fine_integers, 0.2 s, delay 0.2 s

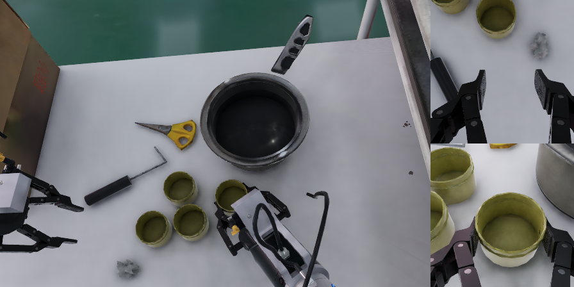R 375 89 23, 69 53 -49, 61 -79 0, 61. L 284 344 125, 4 -51 -86, -100 -5 -2, 50. Camera 149 -2 701, 44 17 -88, 8 -99 -15
37547,8929,2250,-23353,-7973,-13638,6057,28398,34395,12534,19710,-18871,5599,5006

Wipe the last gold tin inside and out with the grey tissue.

37597,8984,2157,-23422,-7989,-13569,7340,28414,34392,12542,19698,-18879,5609,5004
